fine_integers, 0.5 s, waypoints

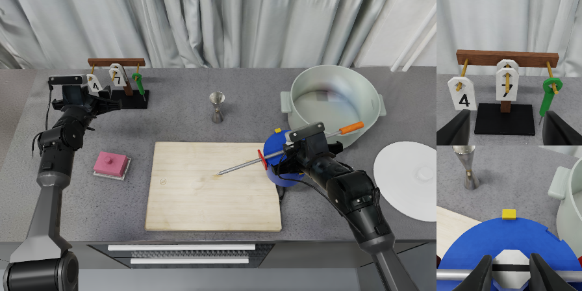R 359 -171 221, 74 24 -63, 34 -94 4, 28. L 516 319 240, 91 -1 -41, -2 -100 0, 50. Camera 3 -2 870, 48 1 -87, 0 -100 -1
35935,-17095,22149,-26887,-5005,-12917,2787,51610,31930,23963,26265,-176,17049,5015

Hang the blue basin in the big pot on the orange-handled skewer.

35892,-31631,28470,-25988,-4914,-13751,1654,51614,31931,23950,26274,-177,17035,5001
